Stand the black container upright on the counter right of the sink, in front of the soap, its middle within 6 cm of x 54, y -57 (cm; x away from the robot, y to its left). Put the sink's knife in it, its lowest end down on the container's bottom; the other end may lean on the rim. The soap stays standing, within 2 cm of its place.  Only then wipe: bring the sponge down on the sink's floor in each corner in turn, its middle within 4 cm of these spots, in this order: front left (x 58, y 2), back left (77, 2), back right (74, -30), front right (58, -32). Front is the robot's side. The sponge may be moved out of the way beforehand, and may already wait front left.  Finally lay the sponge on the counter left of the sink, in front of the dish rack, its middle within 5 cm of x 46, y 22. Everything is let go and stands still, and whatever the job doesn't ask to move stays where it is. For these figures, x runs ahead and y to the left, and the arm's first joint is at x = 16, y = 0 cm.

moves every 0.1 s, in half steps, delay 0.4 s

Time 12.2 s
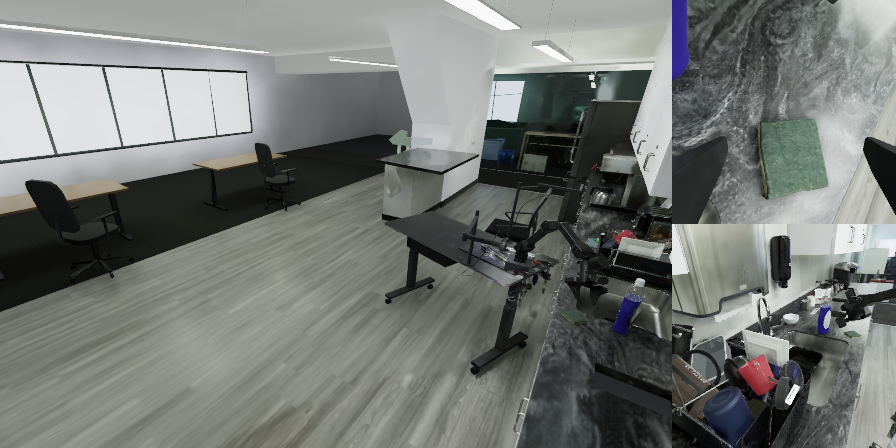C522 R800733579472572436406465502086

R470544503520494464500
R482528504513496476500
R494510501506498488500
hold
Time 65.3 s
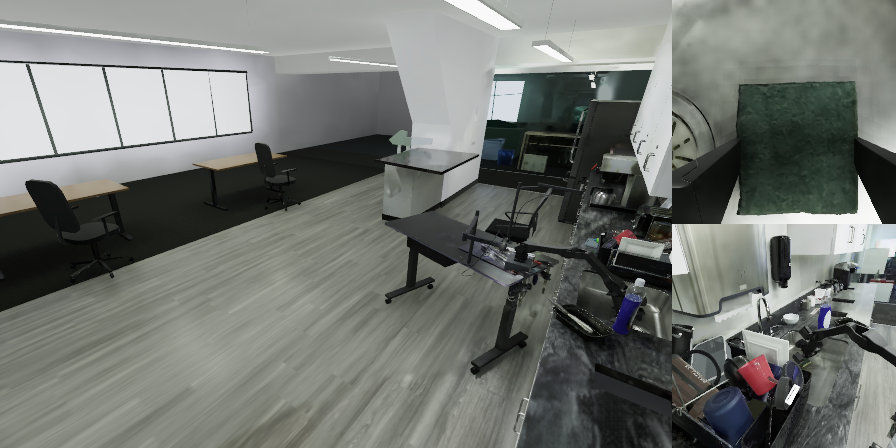C522 R872787585521589460413499451065

hold
hold
hold
R498504500
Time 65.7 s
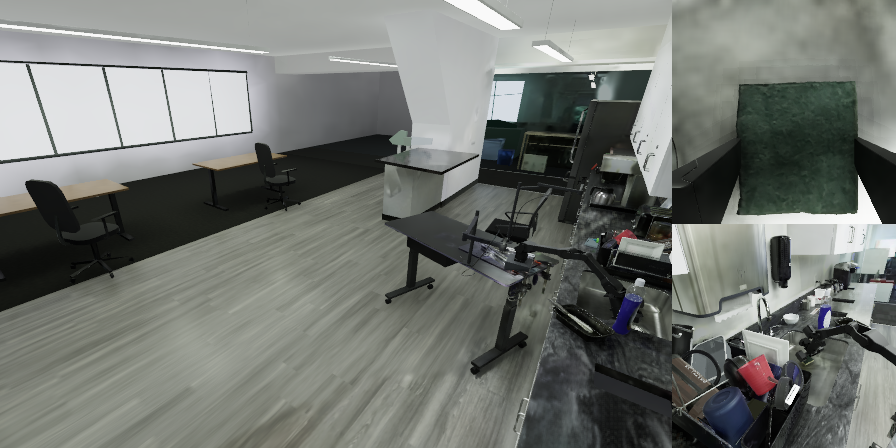C522 R869787583521589459412499453065

R498508500
R498508500
R500508500
R500508500
R500508500
R500508500
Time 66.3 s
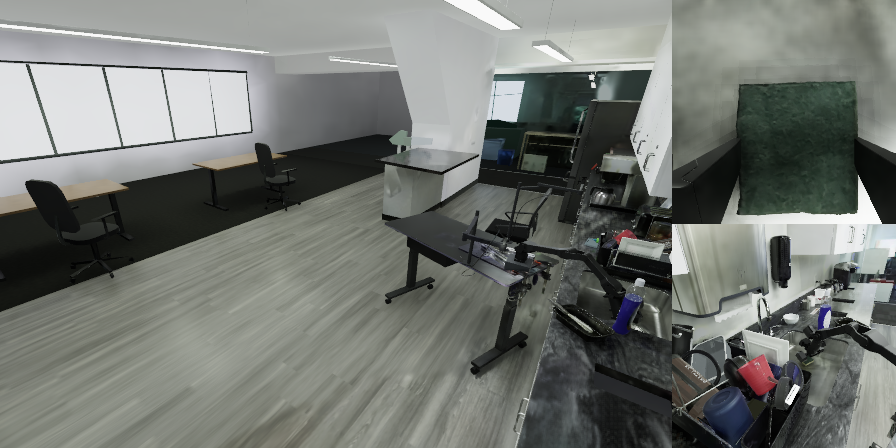C522 R869788583521589459412499453065

R500508500
R500508500
R500508500
R500510500
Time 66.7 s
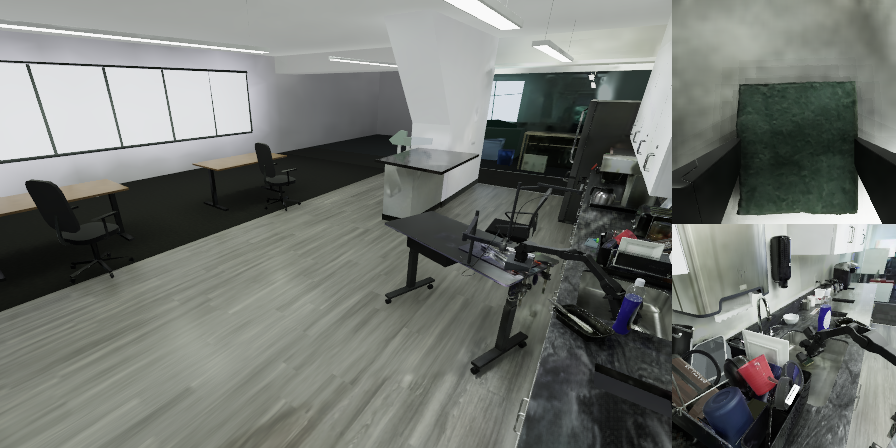C522 R869790583521589459412499453065

R500510500
R500500500
R500500500
hold
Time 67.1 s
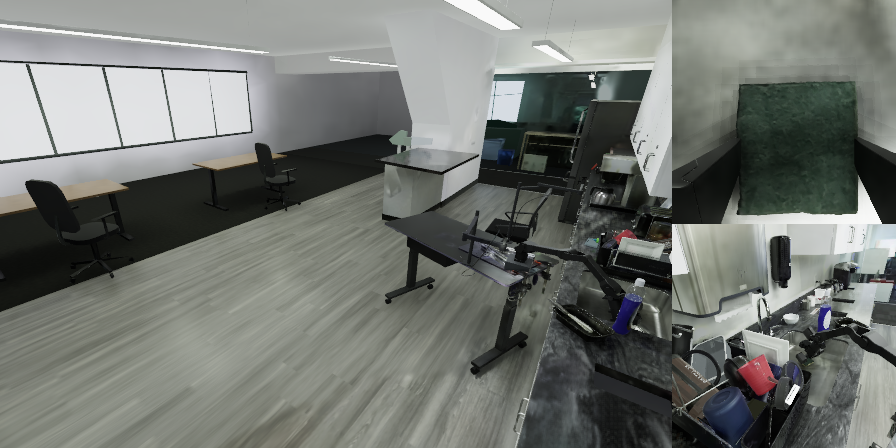C522 R869790583521589459412499453065

hold
hold
hold
R497488503
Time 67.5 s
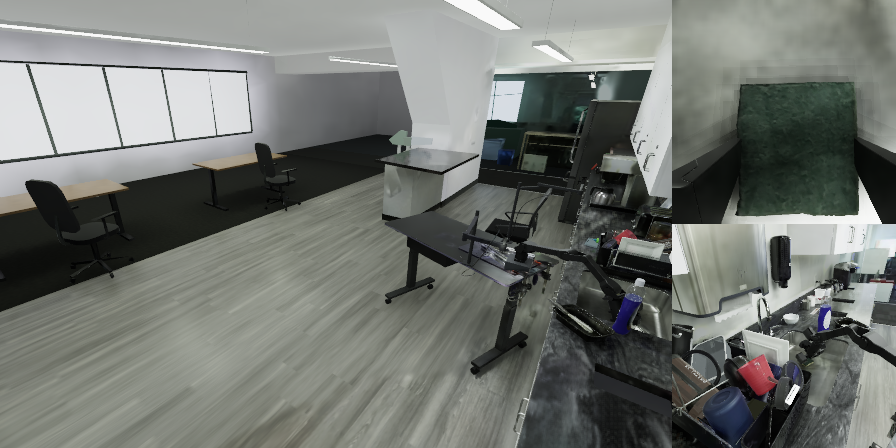C522 R869791583521589459412499453065

R493478504
R476466512
R464460521
R475474514
R491492504
hold
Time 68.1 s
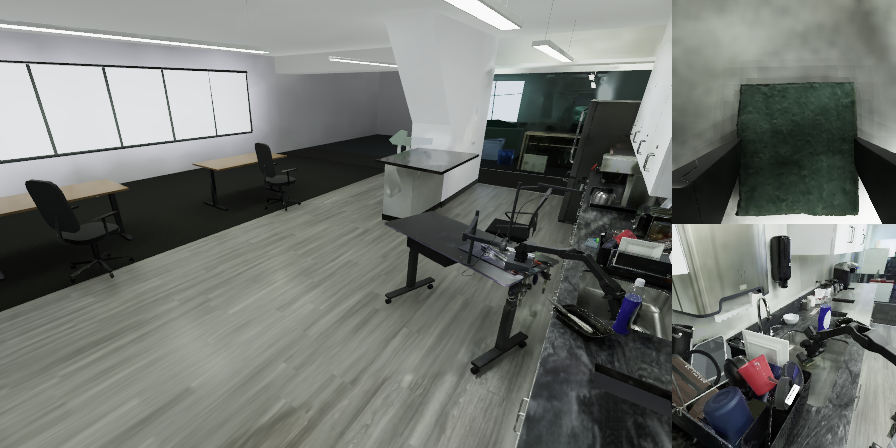C522 R867788584521589460412499453065

hold
hold
hold
R486502503500500502500
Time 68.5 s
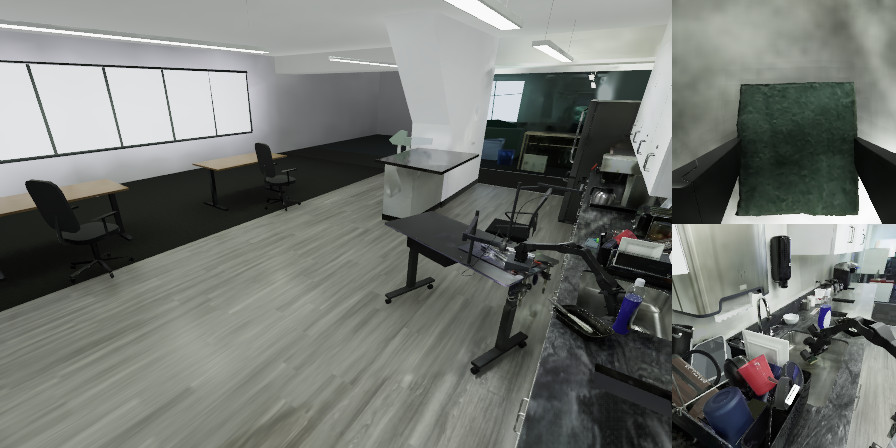C522 R863784586521589459412499453065

R451510520505498505500
R411520543514494509500
R391524560517492510500
R402522564516494509500
R436514550512496506500
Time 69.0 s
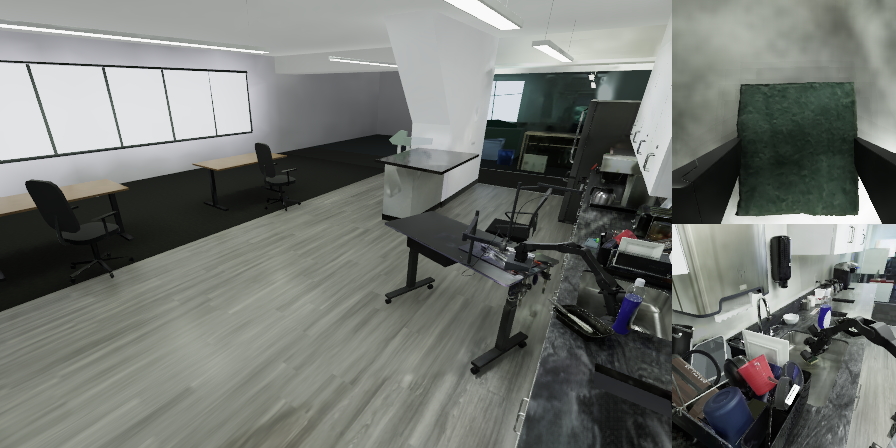C522 R862785587520589460412499453065

R474502522
R497498505
hold
hold
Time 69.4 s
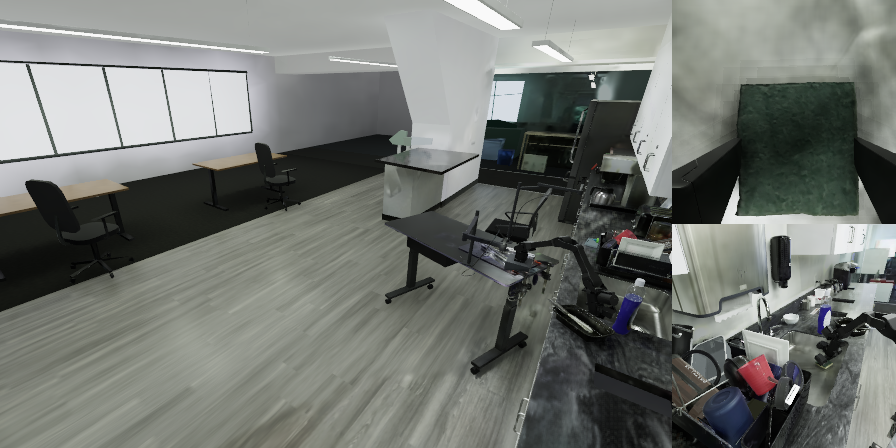C522 R842788598516594471414499449065

hold
hold
R500504500
R500508500
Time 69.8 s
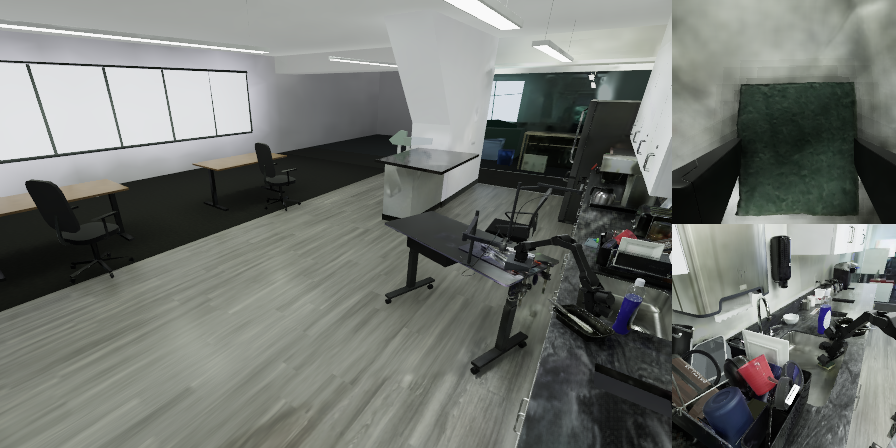C522 R841788600516595472414499449065

R498506500
R500508502
R500510502
R498510500
R499512502
R500510502
R500510502
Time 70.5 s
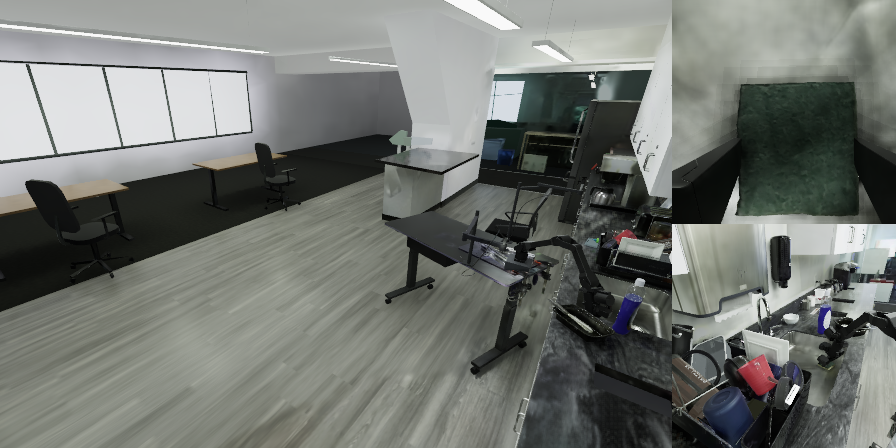C522 R841789600516594471414499449065

R498512500
R500500500
R500500500
R498504500
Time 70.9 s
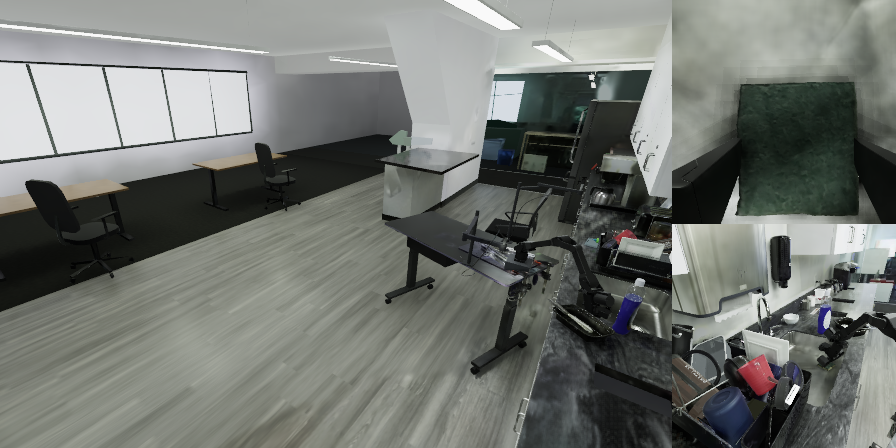C522 R841790599516594471414499449065

R498504500
hold
hold
R508484508
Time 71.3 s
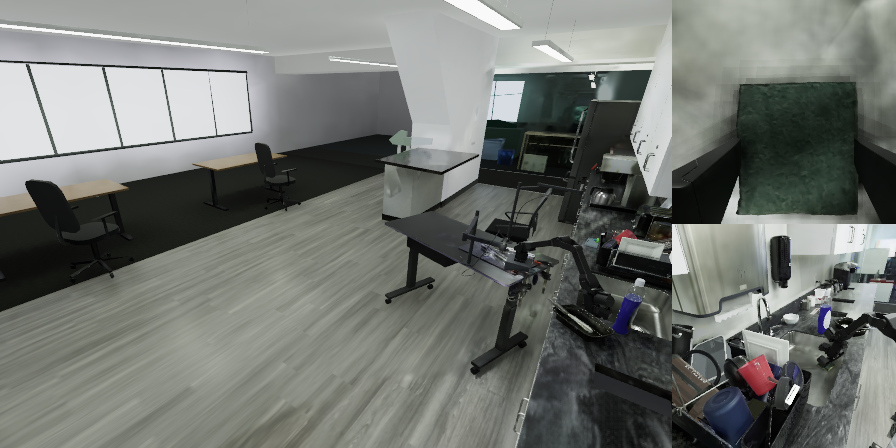C522 R841791599516594471414499449065

R515466513
R530446530501490496500
R539434542500482492500
R537442553502480491500
R531450554503482493500
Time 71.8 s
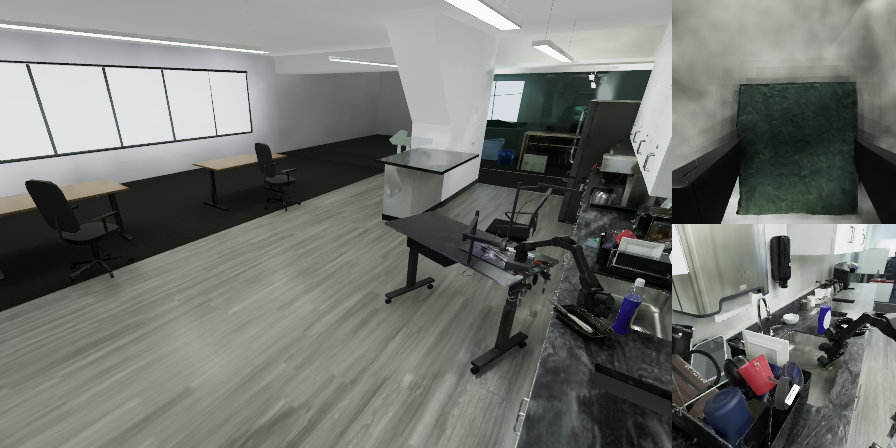C522 R842789600516595472414499448065

R516474533501490496500
R503492512
hold
hold
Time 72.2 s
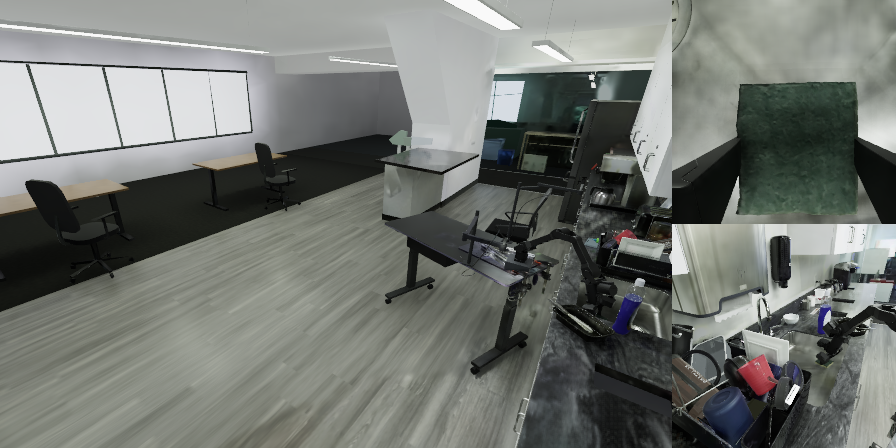C522 R849777608524594475420504440065

hold
hold
R510494508
R536478533500494500500
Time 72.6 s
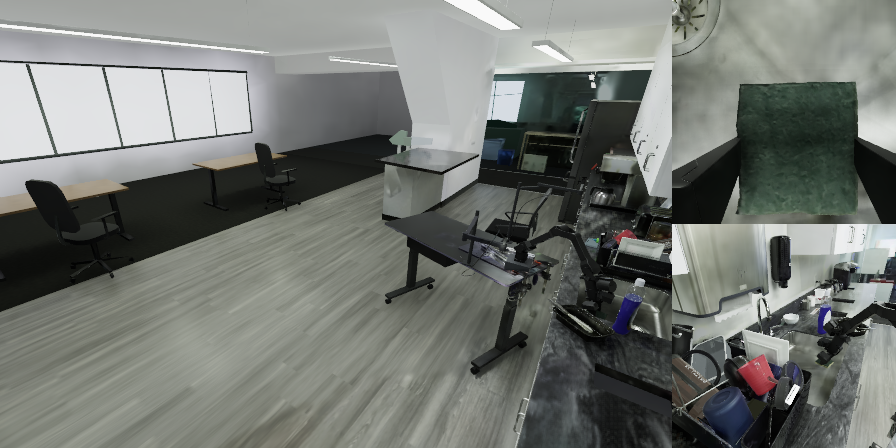C522 R850775611526594476422505437065

R570456570502486501500
R593440610504480501500
R603430644504474501500
R598426676505470503500
R582426701503468503500
R556432713503468503500
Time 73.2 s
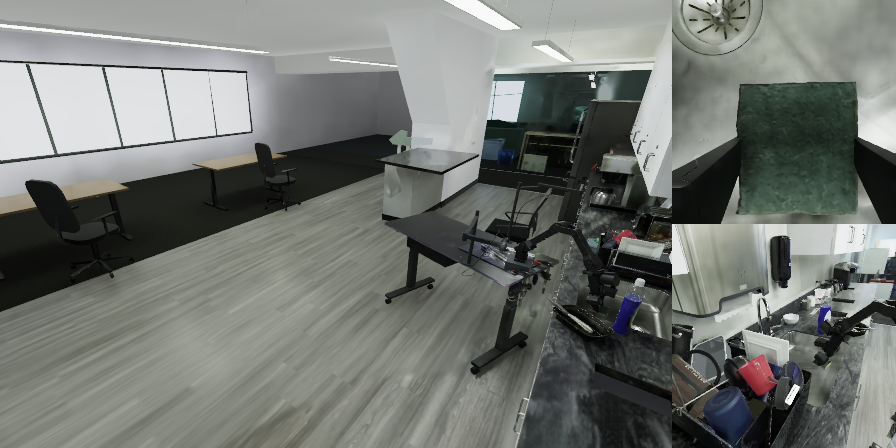C522 R859769620527594478426505432065

R527442713503466503500
R500454701503468503500
R476466680501470504500
R462478653501474504500
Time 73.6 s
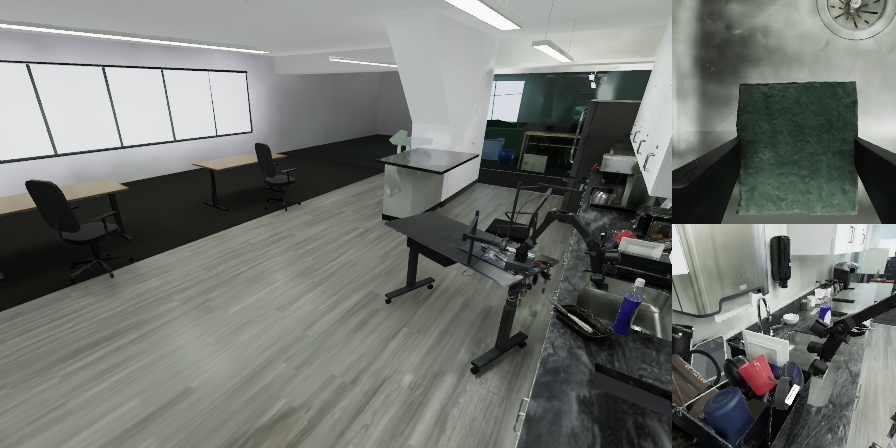C522 R878754656529595486442506419065

R458488619500478502500
R462494585500482502500
R474498549500490502500
R490498519
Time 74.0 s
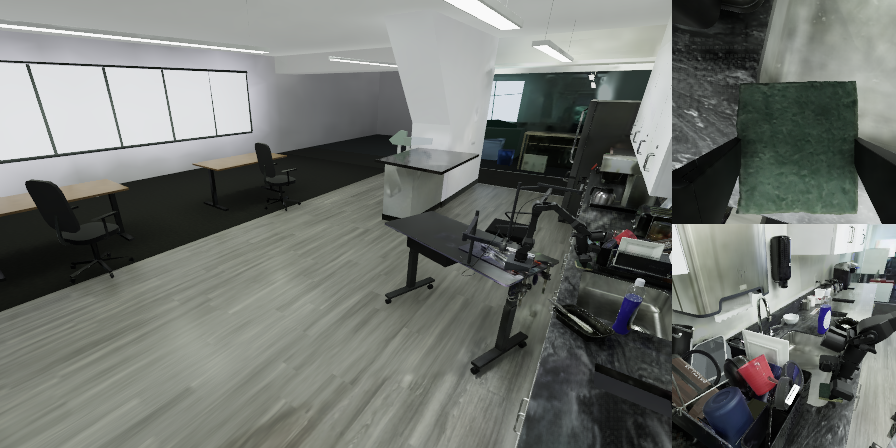C522 R878744694529595494461506408065

R499498502
hold
hold
hold
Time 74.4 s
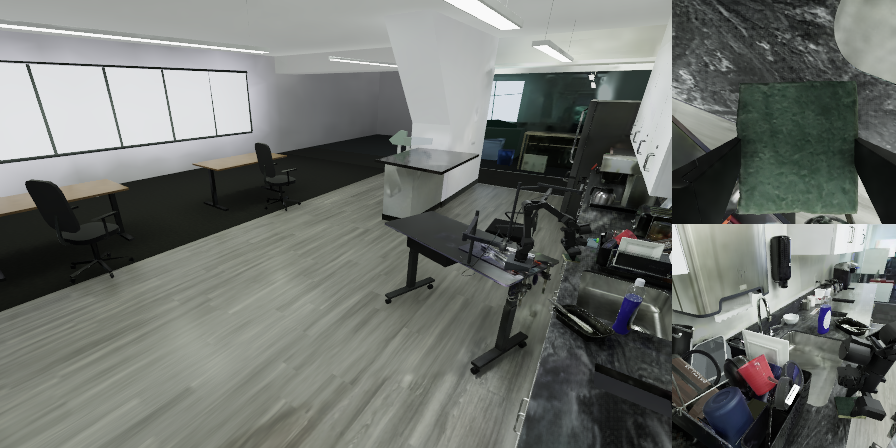C522 R872743709528596497471505404065

hold
R515504505
R552512519494504499500
R594522542488508494500
R615532564488510491500
R607536572489510490500
R571526557492508492500
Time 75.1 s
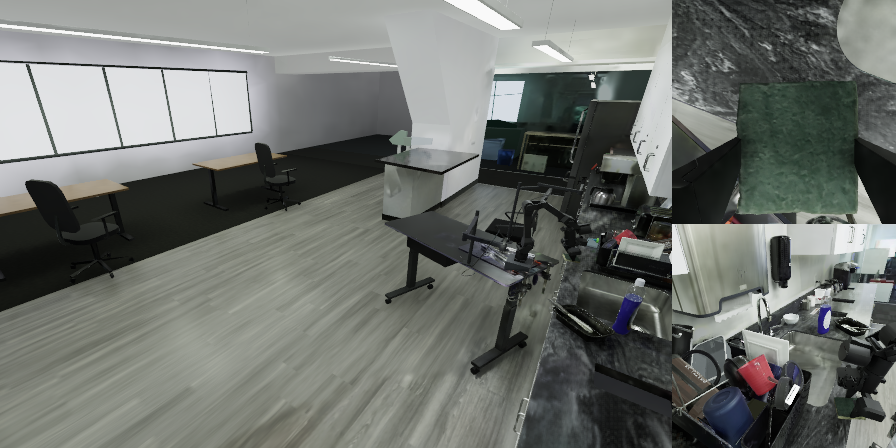C522 R874743710528596496471505404065

R531512526497504495500
R507504504
hold
hold
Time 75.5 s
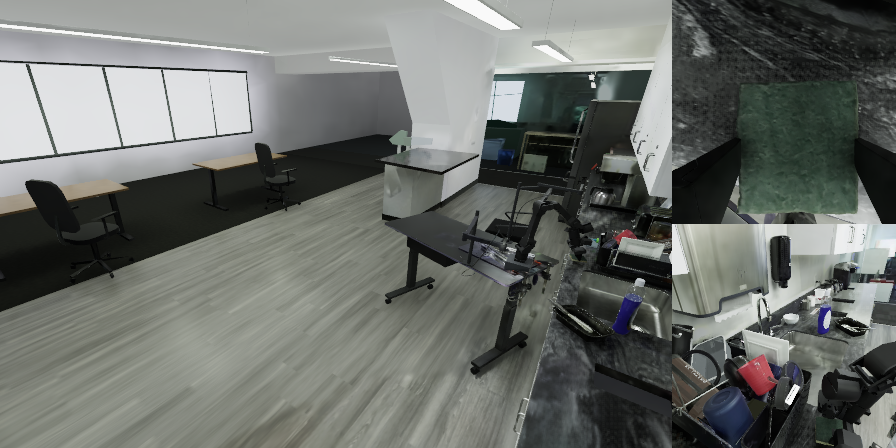C522 R894750722533593487465499406065

hold
R500504500
R500506500
R500508500
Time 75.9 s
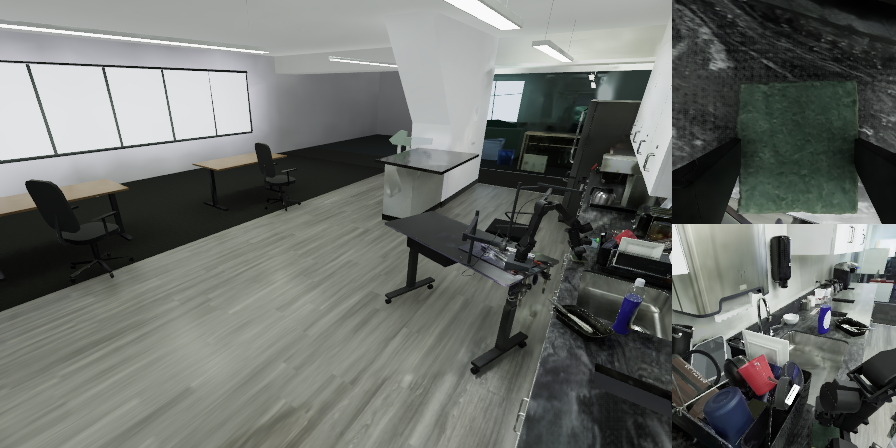C522 R896751724534593485464498407065

R500510500
R500510500
R500508500
R500508498
R500510498
R498508500
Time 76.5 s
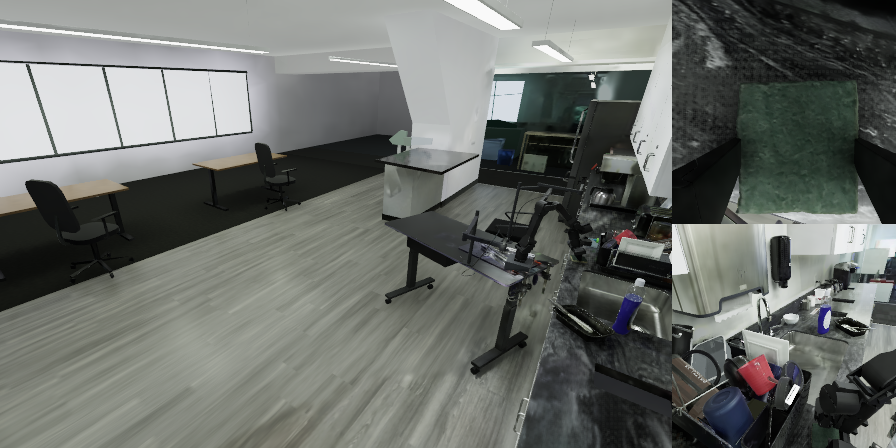C522 R896752724534593485464498407065

R498506500
hold
hold
hold
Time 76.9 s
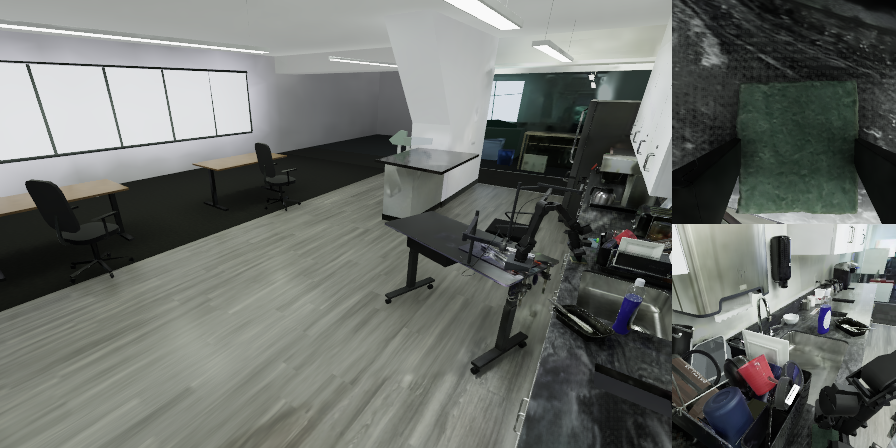C522 R896754724534593485464498407065

R500500500500500502522
R500502500500500502522
R500500500500500502513
hold
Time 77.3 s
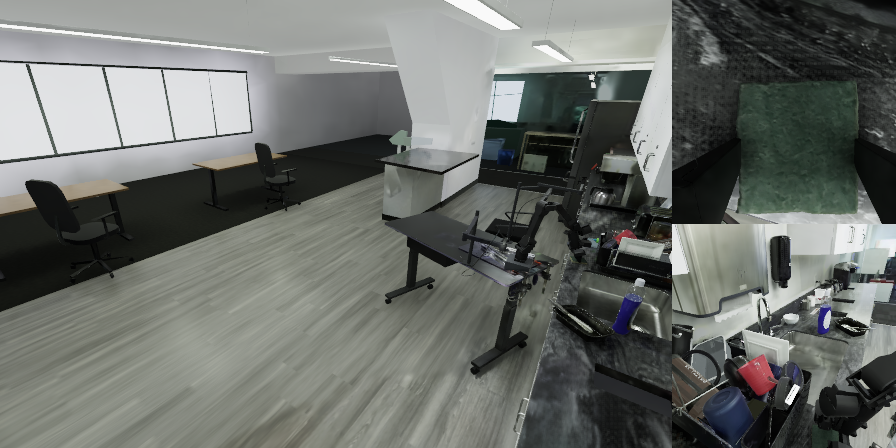C522 R896754724534593485464498407065

hold
hold
hold
hold
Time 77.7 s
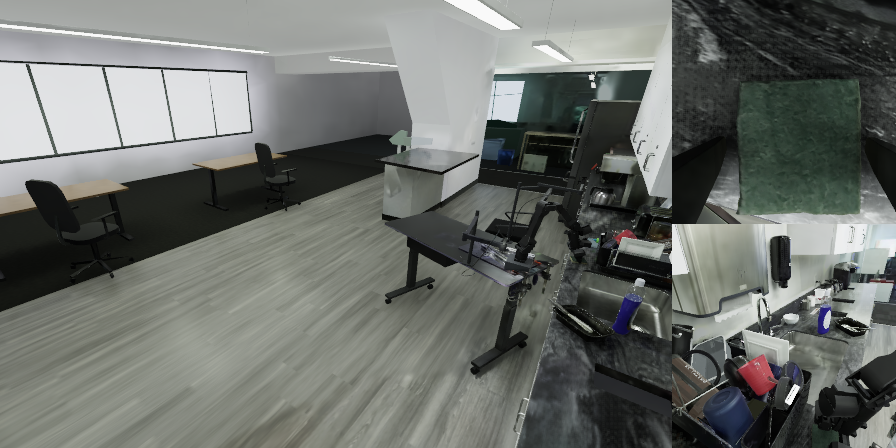C522 R896754724533593485464498407086

R500476500
R500450500
R495422503
R487410507
R485422506
R486442503
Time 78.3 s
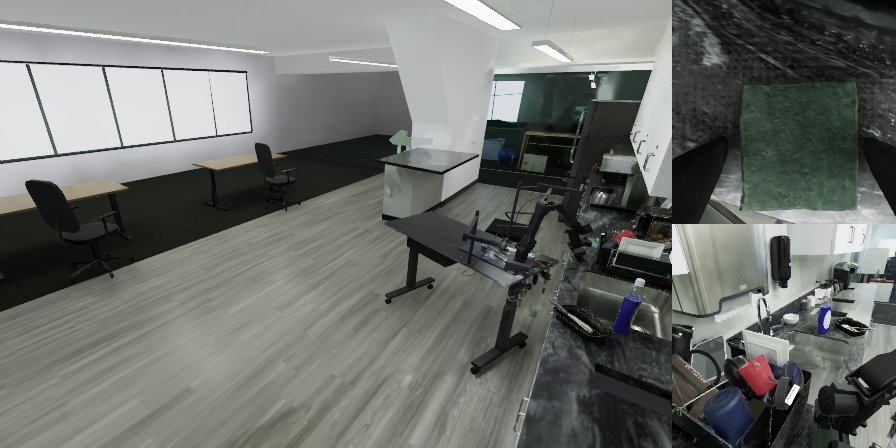C522 R896751724533593485464498407085

R492472502
R496490501
hold
hold
